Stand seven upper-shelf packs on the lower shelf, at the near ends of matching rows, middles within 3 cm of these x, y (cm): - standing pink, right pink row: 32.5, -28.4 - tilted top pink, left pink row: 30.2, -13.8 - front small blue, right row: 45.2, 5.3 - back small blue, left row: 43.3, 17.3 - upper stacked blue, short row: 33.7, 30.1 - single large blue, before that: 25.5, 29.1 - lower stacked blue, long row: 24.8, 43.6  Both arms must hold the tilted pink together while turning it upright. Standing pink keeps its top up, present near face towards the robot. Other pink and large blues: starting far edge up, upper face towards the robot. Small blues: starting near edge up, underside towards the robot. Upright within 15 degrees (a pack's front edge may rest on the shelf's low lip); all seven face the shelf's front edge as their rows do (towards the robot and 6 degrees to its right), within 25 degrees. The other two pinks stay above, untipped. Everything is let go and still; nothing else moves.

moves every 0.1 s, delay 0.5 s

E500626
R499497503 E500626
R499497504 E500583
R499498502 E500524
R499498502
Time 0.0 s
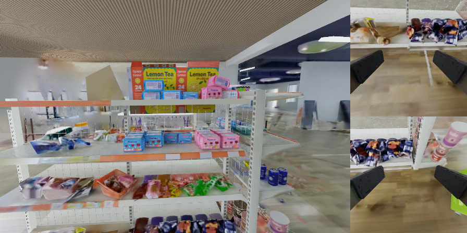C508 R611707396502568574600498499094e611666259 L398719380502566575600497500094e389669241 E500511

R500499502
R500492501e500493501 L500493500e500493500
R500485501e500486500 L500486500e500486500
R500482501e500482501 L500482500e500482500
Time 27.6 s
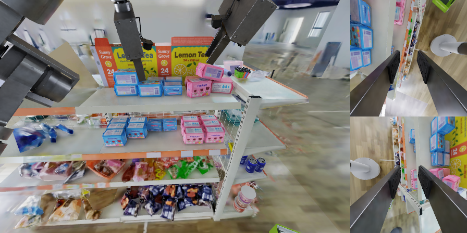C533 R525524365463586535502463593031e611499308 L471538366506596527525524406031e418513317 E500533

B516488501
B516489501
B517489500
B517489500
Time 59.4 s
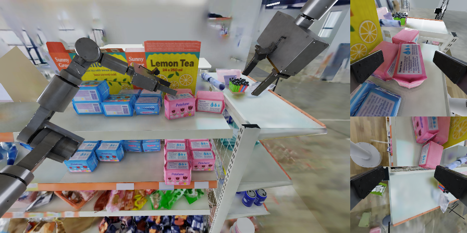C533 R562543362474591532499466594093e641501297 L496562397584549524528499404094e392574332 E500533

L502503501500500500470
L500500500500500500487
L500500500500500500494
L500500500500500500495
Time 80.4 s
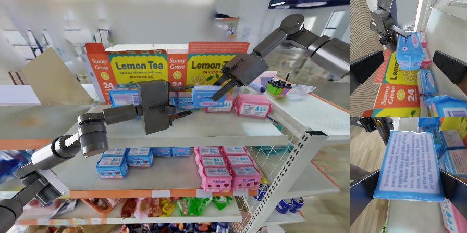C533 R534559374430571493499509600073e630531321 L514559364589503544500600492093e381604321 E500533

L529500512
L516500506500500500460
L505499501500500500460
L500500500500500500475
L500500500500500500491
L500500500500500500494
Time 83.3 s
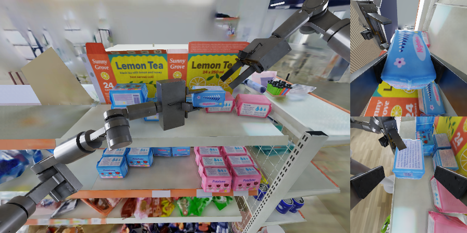C533 R547547376431572493500509600094e630524318 L528561370590506544500599487056e393601324 E500533

R478514522511503486500 L501501467477497504500
R473517528514504483500 L501500467478498504500
R469518530515504482500 L501501467477498504500
R470519532515504481500 L501501468477497504500
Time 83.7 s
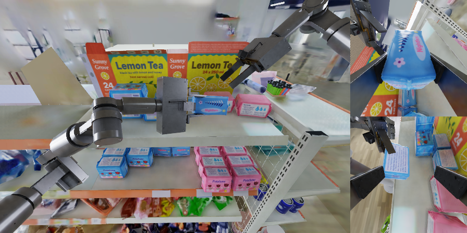C533 R546547376432573494500508600094e628523318 L528562357587526542496589454055e400593328 E500533

R469520532515504480500 L501501467477498504500e509472503
R468520531516504480500 L501501467477498504500e504471503
R470520529515504482500 L500505471478497504500
R472521527513504483500 L499509474479497503500
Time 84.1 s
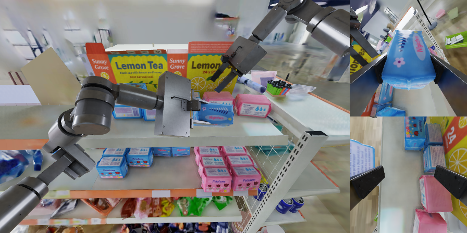C533 R537554386449585510505491599094e616517319 L528563343583544533495567426054e407582330 E500533

R479526519510502487500 L498522479484498502500
R484529512507501491500 L497533485488499502500e487514500
R494532507503501496500 L495547493491499501500e479527498
R498534502 L493555499494499500500
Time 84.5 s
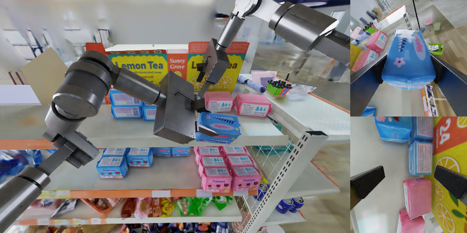C533 R525563400475591533505467594094e594513318 L528564330579558519495537407054e412573331 E500533

R500520500 L493561501495498500500
R501505501 L494561501495498500500
L493561501496499500500
L493561500496499500500
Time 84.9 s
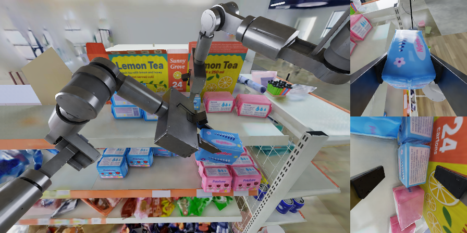C533 R517573407492588546502454589094e579515318 L528574322577563507497515401054e411577331 E500533

L492561501497499498500
L491561501498500497500
L489561501498499497500
L488561501498499496500
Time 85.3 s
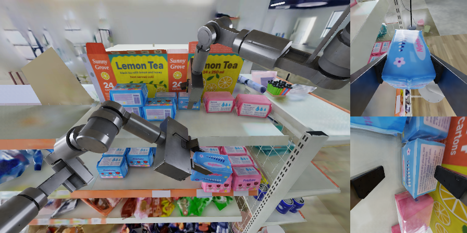C533 R516581407492589545502455589094e580519320 L525599322577563504499508400054e404597326 E500533

Re501505503 L488558503499500496500
Re501505503 L488558506499499496500
L486549516499497494500e477531461
L483541526499495493500e478524466
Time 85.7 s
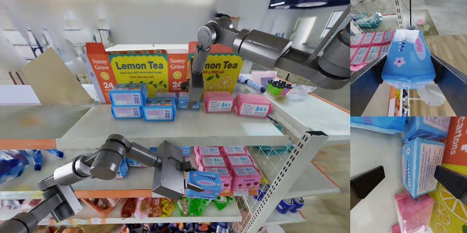C533 R516581407492589545502455589094e580519320 L522624323579561503499505400054e394618315 E500533

L482530539499493492500
L482522548500492492500
L486516550500494494500
L490513548500496495500
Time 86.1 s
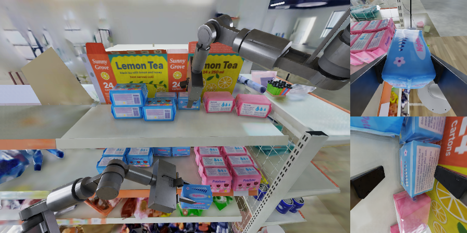C533 R516579408492588547502453588094e580519320 L517648325583556503500505400054e383633300 E500533

L495510543499498497500
L499508540
L501507530
L501508520
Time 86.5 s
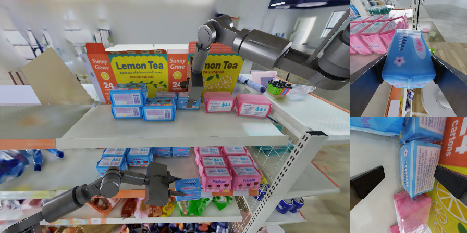C533 R516579408492588546502453589094e580519320 L510661342588547511510505401054e376639292 E500533

L500511510
L501512504
L500508501
Re501505502
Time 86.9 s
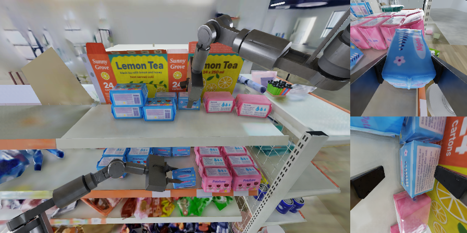C533 R516579408492588546502454589094e580519320 L507666360589544513513505401054e378636296 E500533

Re501505502
hold
hold
hold
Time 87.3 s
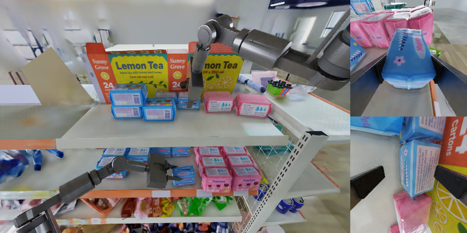C533 R516579408492588546502453589094e580519320 L507670365589544513513505401054e381635298 E500533

hold
hold
hold
hold
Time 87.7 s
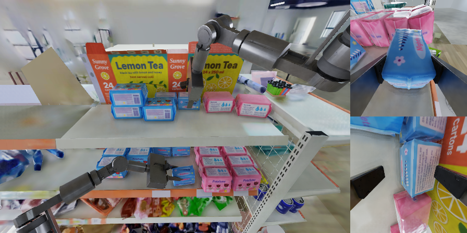C533 R516580408492588546502454589094e581520321 L507670365589544513513505401054e381635298 E500533

R500502500
R500503500500499499500
R500504500
R500504501
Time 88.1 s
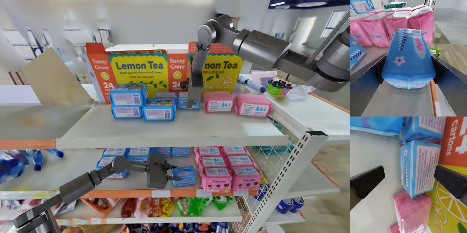C533 R516579408492588546502453589094e581520321 L507670365589544513513505401054e381635298 E500533

R500503501
R500503500
R500503500501499500500
R500504500
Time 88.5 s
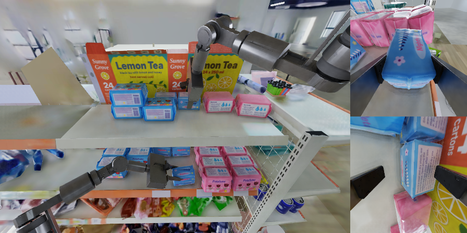C533 R516580408492588546501454589094e581521321 L507670365589544513513505401054e381635298 E500533

R500504500
R500503500
R500503500
R500503500
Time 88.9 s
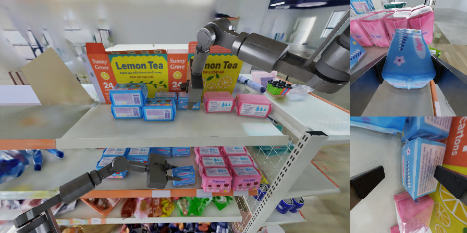C533 R516582408492588546500454589094e581521321 L507670365589544513513505401054e381635298 E500533

R500504500
R500504501
R500503501e502507503
R500503500e502507503
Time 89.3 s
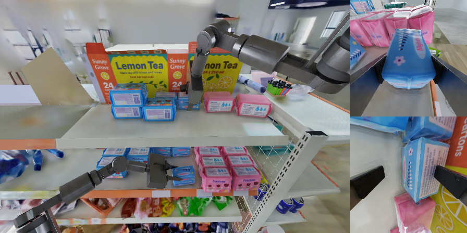C533 R516583408492588546500453588094e582522322 L507670365589544513513505401054e381635298 E500533

R500504500
R501504500
R500500500
R500500500
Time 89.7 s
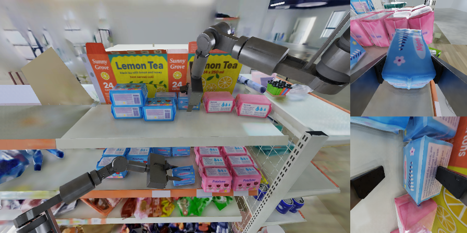C533 R516584408492588547500453588094e583523322 L507670365589544513513505401054e381635298 E500533

R500500499
hold
hold
R500502493 L500500500500500500529
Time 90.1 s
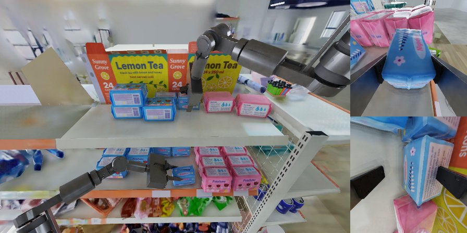C533 R516585408491588548500452588094e583524323 L507670365589544513513505401054e381635298 E500533

R500503486 L500500500500500500529
R502502476 L496487498500500498512
R502501469 L491475496500500496500
R502500467 L492479479500499496500
R502499466 L495487463
R503499467 L498496449
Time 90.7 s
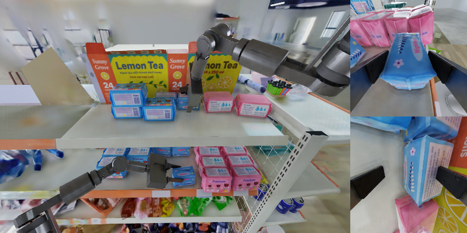C533 R516585407492587548500452588094e585524323 L507670365589544513513505401076e381635298 E500533

R503500466 L499498443501501501500
R502500466 L502496442500503507505
R502500466 L504492445499505512505
R502500466 L506483453500507515508
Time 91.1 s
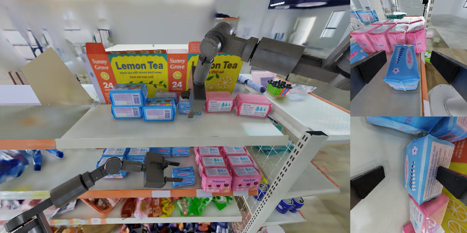C533 R517586394492587548501452588094e593520322 L505661359591539514514504401083e375637294 E500533

R502499466 L507475461500507516506
R502486476 L509460476501505511500
R501474486 L510449488502503505500
R503474497497499505500 L510443495502501502500e529479530
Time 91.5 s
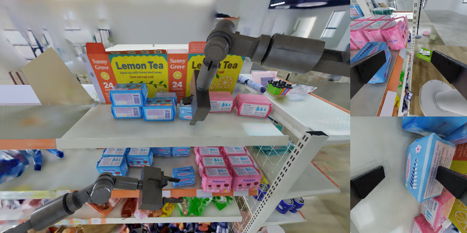C533 R517585380492587548501452588094e598515320 L505660334588546511511503401086e370640287 E500533

R506478504494497510500 L510440498502501500500e530477529
R512488510490497515500 L511439499
R514497511487496519500 L510439499502500500500
R516501512485496520500 L510439499
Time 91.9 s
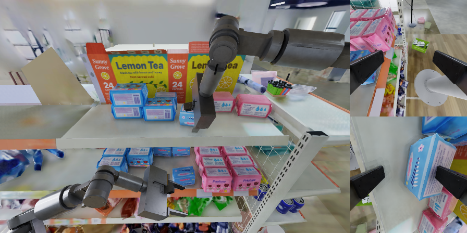C533 R518585368492588547500453588094e601511317 L508650320580560503502503400093e377635296 E500533

R515501512485496520500 L510439499503501500500
R515501512486496520500 L510440498e529455525
R515500511487496520500 L510441498e527453522
R515501512486496520500 L506465498
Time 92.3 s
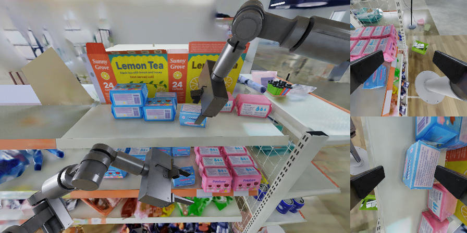C533 R521576369476590536502463593094e613514318 L513622319579561504502505400093e390622311 E500533

R514501511486496520500 L502491499
R509501506491498512500
R503501502497500503500
hold
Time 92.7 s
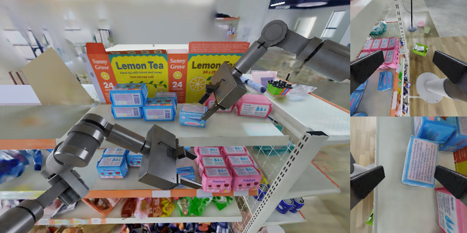C533 R526576373451586517503482598094e629529321 L516600319579561505501507400093e400606322 E500533

hold
hold
hold
R496504502500508500500 L500499501502500500500
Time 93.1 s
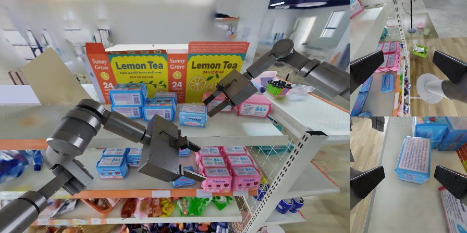C533 R532576378430572500501501600094e636545323 L518590318579560505500508400093e404598326 E500533

R492507503500516499500 L500499502
R489513504501512499500 L499495508506500499500
R486516504501505500500 L499491512511501499500
R483518503 L498487519517502498500
R482520503 L498483525522503498500
R489512501500500500470 L497481528524502497500
